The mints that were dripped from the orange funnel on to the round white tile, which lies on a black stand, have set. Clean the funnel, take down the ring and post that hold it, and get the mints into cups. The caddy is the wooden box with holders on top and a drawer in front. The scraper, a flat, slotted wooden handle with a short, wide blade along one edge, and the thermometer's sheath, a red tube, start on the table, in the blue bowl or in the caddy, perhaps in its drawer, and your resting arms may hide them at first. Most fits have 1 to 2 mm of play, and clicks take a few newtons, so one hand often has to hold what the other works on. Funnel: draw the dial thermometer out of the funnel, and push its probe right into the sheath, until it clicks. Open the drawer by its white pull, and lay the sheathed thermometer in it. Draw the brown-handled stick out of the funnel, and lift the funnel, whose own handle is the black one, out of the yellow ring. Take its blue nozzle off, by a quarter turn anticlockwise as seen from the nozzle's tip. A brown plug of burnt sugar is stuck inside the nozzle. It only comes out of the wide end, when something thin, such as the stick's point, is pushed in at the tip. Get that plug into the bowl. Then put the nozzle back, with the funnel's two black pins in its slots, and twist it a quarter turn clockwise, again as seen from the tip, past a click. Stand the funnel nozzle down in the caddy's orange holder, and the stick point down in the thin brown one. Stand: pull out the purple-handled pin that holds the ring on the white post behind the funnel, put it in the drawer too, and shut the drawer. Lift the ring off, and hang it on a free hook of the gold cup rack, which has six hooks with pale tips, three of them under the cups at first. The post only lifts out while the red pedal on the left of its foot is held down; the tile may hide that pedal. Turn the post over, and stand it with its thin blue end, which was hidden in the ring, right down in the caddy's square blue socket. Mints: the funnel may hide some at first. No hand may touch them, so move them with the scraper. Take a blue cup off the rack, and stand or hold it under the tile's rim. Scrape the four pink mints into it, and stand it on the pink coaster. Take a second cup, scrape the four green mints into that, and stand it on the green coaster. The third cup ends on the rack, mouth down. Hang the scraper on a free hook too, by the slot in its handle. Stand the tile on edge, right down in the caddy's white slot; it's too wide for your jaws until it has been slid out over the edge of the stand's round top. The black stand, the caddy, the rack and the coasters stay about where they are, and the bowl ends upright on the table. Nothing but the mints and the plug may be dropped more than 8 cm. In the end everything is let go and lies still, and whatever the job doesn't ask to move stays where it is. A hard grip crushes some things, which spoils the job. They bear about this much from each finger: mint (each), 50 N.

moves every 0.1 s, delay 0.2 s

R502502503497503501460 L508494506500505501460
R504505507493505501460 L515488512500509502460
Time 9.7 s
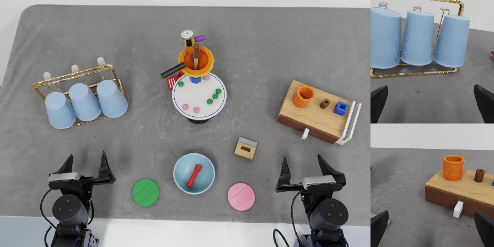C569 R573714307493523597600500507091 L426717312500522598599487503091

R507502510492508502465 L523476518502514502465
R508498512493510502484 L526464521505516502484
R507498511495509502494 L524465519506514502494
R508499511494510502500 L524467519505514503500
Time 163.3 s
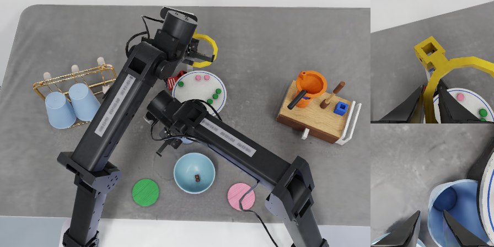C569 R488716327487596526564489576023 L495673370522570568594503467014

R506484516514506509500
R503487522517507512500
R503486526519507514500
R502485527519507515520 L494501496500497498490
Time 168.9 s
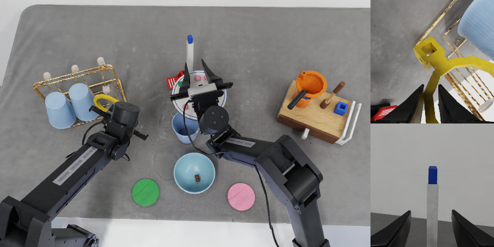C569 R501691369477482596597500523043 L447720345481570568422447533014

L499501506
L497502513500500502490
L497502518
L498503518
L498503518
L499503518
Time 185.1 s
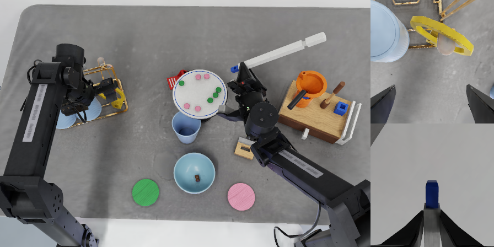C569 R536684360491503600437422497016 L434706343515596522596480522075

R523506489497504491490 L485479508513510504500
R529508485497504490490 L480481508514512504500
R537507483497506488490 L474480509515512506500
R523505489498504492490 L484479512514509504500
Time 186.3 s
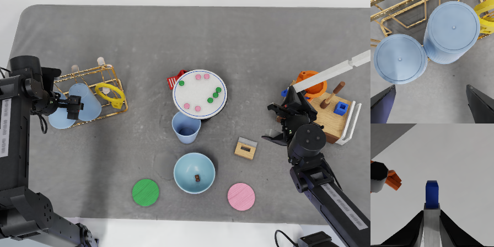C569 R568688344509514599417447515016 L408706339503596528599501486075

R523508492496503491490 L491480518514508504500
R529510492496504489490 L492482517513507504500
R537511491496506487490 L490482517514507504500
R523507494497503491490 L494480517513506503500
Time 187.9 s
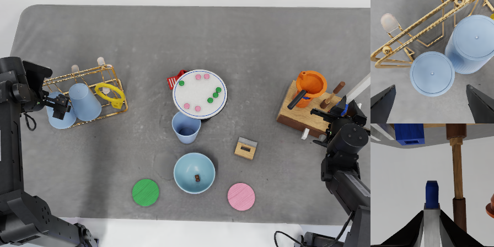C569 R609705346539520590409494540016 L401703345500591541595513472075

R508504504500502496490
R506506501501502497490
R505507500
R505506500
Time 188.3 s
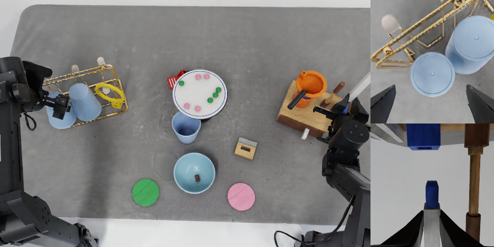C569 R613707348541519589409499542016 L401703345500591541595513472075

R504507500
R503507499500501498490
R503506499
R503503498
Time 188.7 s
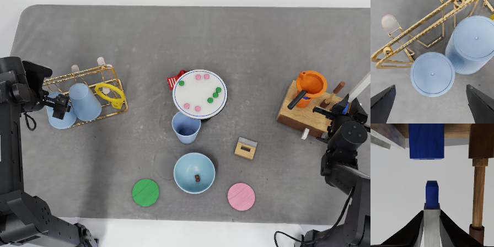C569 R614710349542517589409499542016 L401703345500591541595513472075

R502501498
R502501498
R502501498
R502501498
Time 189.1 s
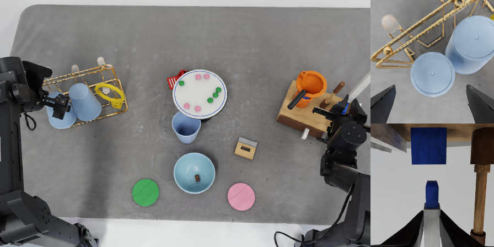C569 R614711349542517589409500542016 L401703345500591541595513472075

R501501498
hold
hold
hold
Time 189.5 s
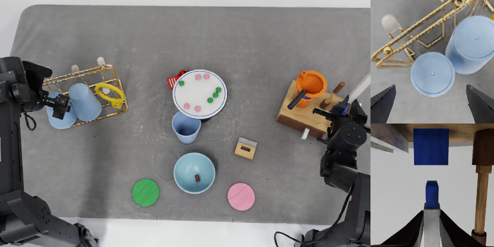C569 R614711349542517589410500543016 L401703345500591541595513472075

hold
R500506500 L501508504
R500511500501501500490 L501516507499500500500
R500508500 L500523509
L499528510497500500500
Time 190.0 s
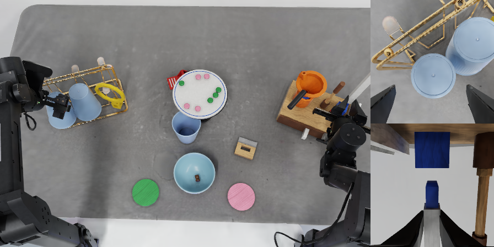C569 R615712349543517589410501543016 L401704346500591542595513472075

R500499501 L499524509
R499504500 L499520507
R499507500 L499512503
R499507500 L499508501
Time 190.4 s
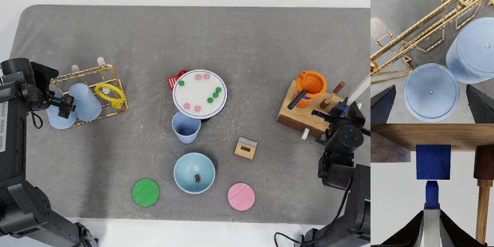C569 R615714349543516589410501544016 L401711349500591541595513471075

R499507500 L499506499499499500460
R499508500 L499506499499499500460
R500506500 L499499497499499498460
R500503500 L499493496500499496460
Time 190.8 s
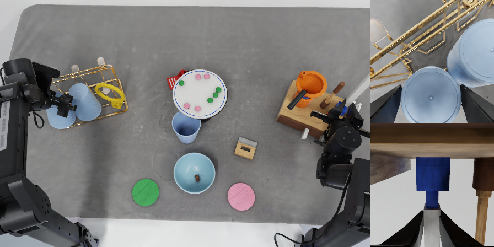C569 R615716349543516589410501544016 L401712350500591541595513471061

L499485494502499493460
L501478495504500492460
L501468495506501490490
L502464494506501490490
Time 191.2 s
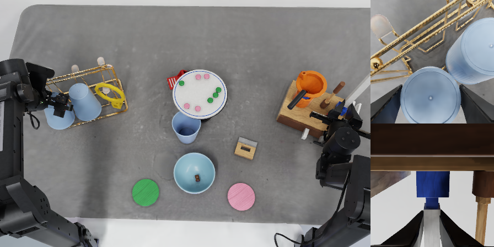C569 R615717349543516589410501544016 L400709349505591542596508472060

L502476495503501493490
L504480496501501496490
L503480497
L502480499
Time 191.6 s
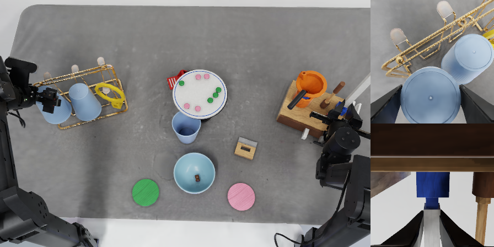C569 R615718349543516589410501544016 L400698347513587548596500473060

L502486499
L502491498
L502492499
L501494500
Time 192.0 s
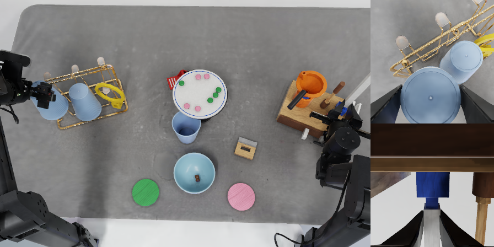C569 R615718349543516589410501544016 L400690347514586548596500473060

L501495500
L501495499
L501494499
L501494500
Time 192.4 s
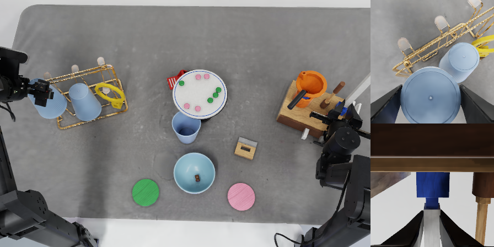C569 R615718349543516589410501544016 L400687347514587548596500473060

L501497500
L502501500
L502502500
L501502501
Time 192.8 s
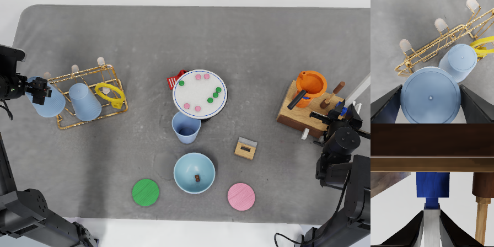C569 R615718349543516589410501544016 L400685347514587548596500473060

L501502501
L501502501
hold
hold
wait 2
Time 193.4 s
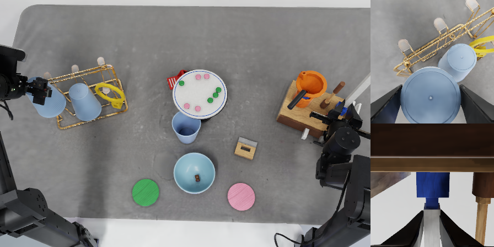C569 R615718349543516589410501544016 L400685347515587547596499473060

R499505500 L509495492502499496490
R499509499 L519490484503499492490
R499508499 L527485479505498489490
R499507500 L529485478505497489490
R499507500 L530486479504497488490
R499505500 L532488481503497488490
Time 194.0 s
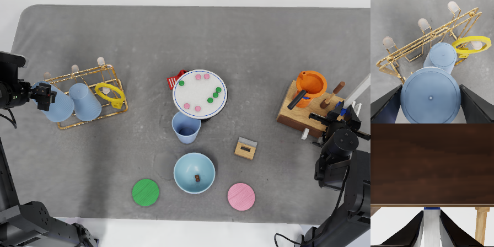C569 R615720349543515589410501544016 L407682341522583551596490473060

R499502500 L535490483503498487490
R499502500 L536490484503498487490
R499502500 L522492490502498491490
R499502500 L523494493501498491490
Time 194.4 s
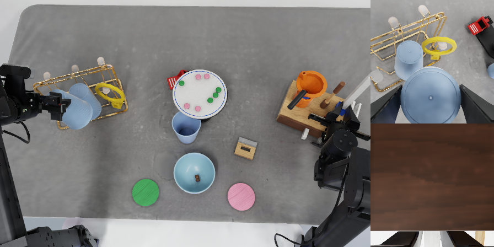C569 R615721349543515589410500544016 L420678333534577554594477475060

R499503500 L530497492500499489490
R500503500 L537495490501499486490
R500502499 L525494494501499490490
R499502500 L524496497500499491490
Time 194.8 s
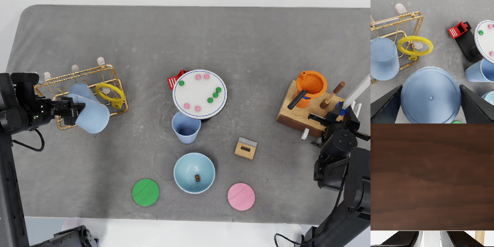C569 R615721349544515589410501544016 L431677330543572554590464476060

R500502500 L531499497500499489490
R500502499 L538499496500500486490
R500502500 L524496499500499491490
L523497500500499491490
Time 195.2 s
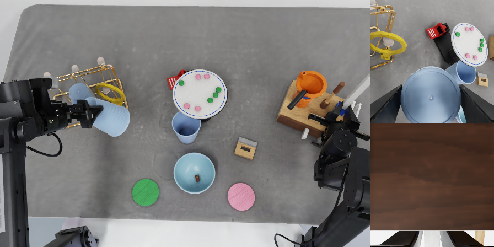C569 R615721349544515589410501544016 L443677327553567553584452477060

L530499499499500489490
L537499499499500487490
L523497500501499491490
L522496499500499491490
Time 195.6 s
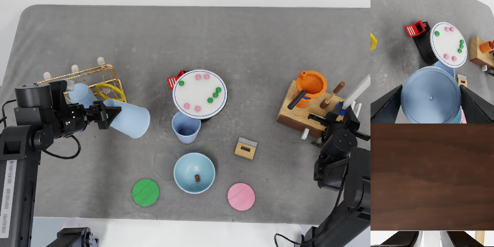C569 R615721349544515589410501544016 L454677326562561550577440477060

L530497498499500489490
L535497497498501487490
L535495496497501486490
L535494495497501485490
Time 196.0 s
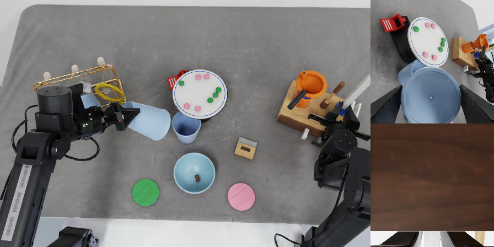C569 R615721349544515589410501544016 L466678325570554548568430478060

L532494494497502487490
L532493493496502487490
L533493492495503486490
L528495493496503488490
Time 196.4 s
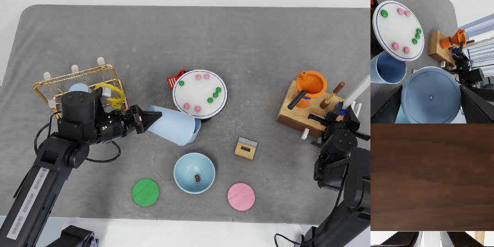C569 R615721349544515589410501544016 L480678322579544541555419481060

L523494494496502490490
L520495494496502491490
L517495495496502492490
L514496496497501493490
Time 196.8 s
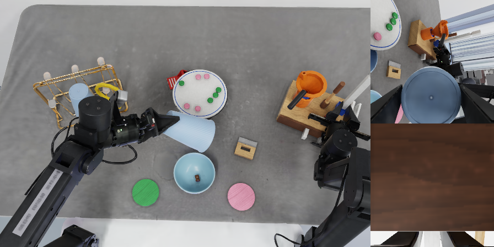C569 R615721349544515589410501544016 L490677318587536534542411485060

L511496497498501495490
L508496498499501496490
L507497498499500496490
L507497498499500496490
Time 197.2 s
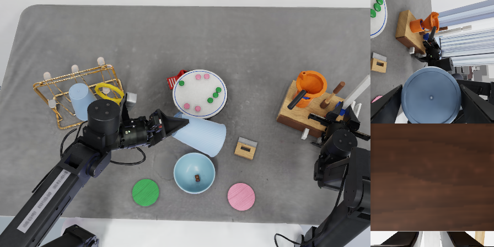C569 R615721349544515589410501544016 L496676315590531530535407489060

L507497499499500496490
L507497499500501497490
L504497499
L501498500
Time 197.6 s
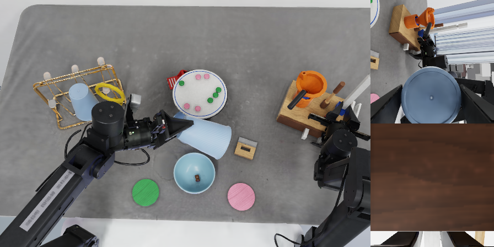C569 R615721349544515589410501544016 L499675314592528527531405491060

L500498501
L500498501
L500498502
L500498502
L499499502
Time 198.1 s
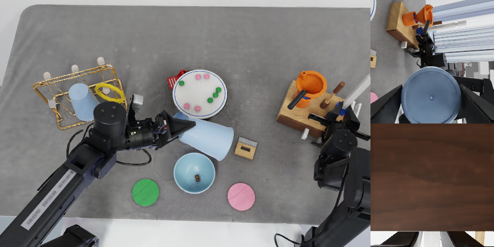C569 R615721349544515589410501544016 L499675314593527526531405491060

L499500501
hold
hold
hold
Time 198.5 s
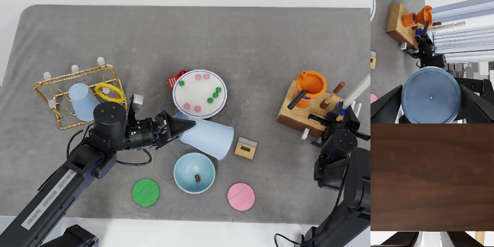C569 R615721349544515589410501544016 L499675314592527527530405491060

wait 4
R500500499500501500521
R499500500500501500521
R499499500501500500516
R497496502
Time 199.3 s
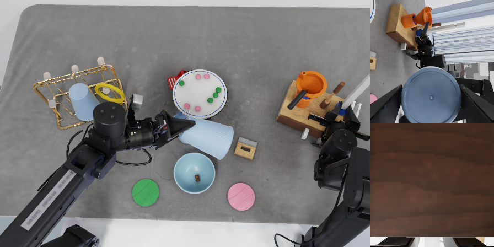C569 R615722348544517588411501545026 L499675314592527527530405490060

R497495502
R500494501
R501494501
R495493488
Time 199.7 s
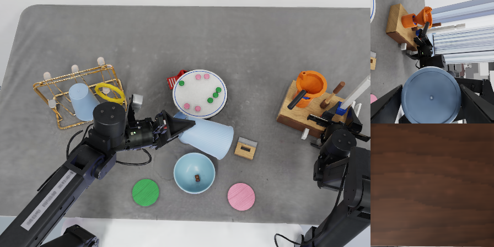C569 R614722348544517588410501544035 L499675314592527527530405490060

R489493476
R481488473501498502494
R477484476502496504495
R475485477501494506500
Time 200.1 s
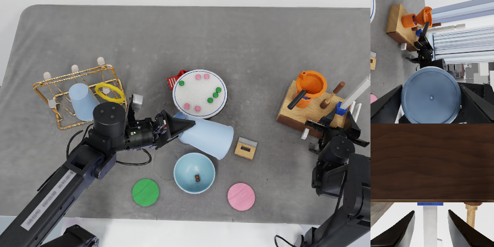C569 R611721343542517589410501543034 L499675314592527527530405490060

R484494486499496504500
R482494490499495506500
R475489488500492508500
R469485486501490509500
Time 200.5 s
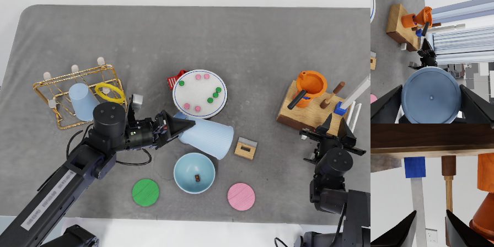C569 R603715335536517592407495537031 L499675314592527527530405490060

R480494491499494506500
R483497492498495505500
R480493490499494506500
R487493493504500527500
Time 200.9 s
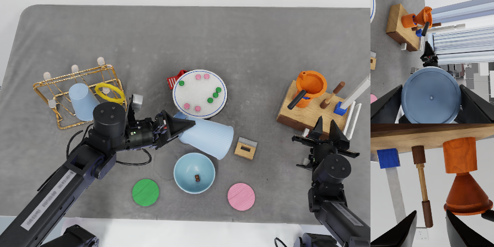C569 R593710332525517595405487527031 L499675314592527527530405490060

R496500498506506547500
R500501501508510558500
R500497502511511560500
R501496501511512561500
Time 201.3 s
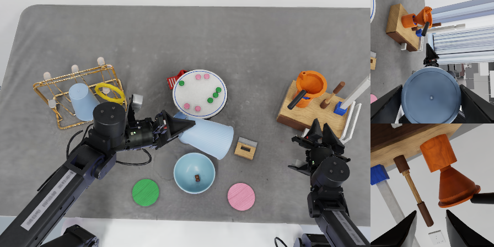C569 R589709330520520596417452527031 L499675314592527527530405490060

R501496501512513562500
R501496501512513562500
R501496501512513562500
R502495501512513562500
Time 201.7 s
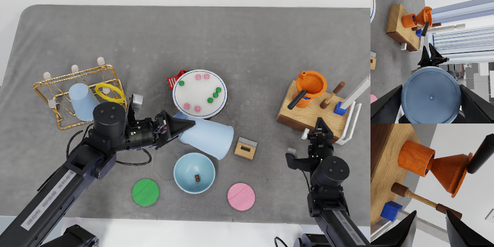C569 R588709330518521596477406525031 L499675314592527527530405490060

R502496501512512563500
R501496501512512563500
R501496501512512562500
R501496501511513562500
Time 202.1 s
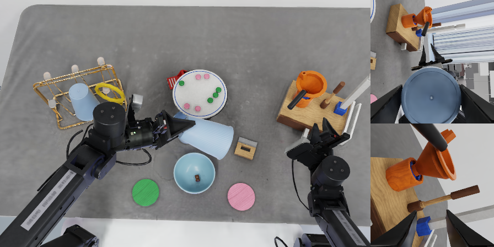C569 R587709330518521596552415509031 L499675314592527527530405490060

R501495501511513562500
R501496501512513562500
R501497501512513562500
R502496501512513562500
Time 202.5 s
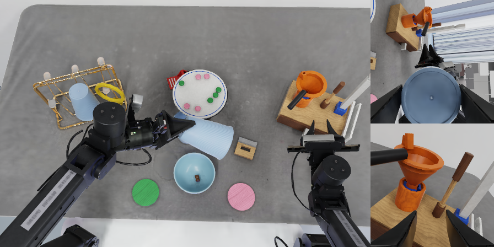C569 R587708330518521596596474488031 L499675314592527527530405490060

R502496501512513562500
R501496501512512561500
R501496500512512561500
R501496500512512561500
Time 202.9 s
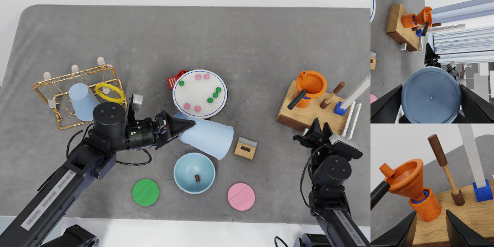C569 R588707330518520596583550474031 L499675314592527527530405490060

R501497500512513561500
R491491496508505542500
R481486492504498522500
R473483488501493511500
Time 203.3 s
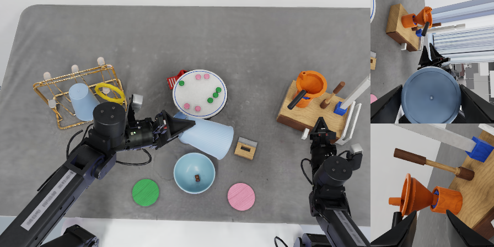C569 R588707330517519597523595477031 L499675314592527527530405490060

R471484486500491509500
R472485487500491508500
R472486487500491508500
R471484486500491508500
